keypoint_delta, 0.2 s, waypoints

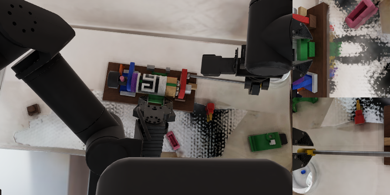R 298 787 207, 28 96 1, 13 -5 99, 15. L 27 803 160, 7 86 51, -99 0 13, 44. Camera 855, 0 98 21, 100 0 0

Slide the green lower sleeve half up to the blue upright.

R500500500502499515498501486 L487500501542500494455501505
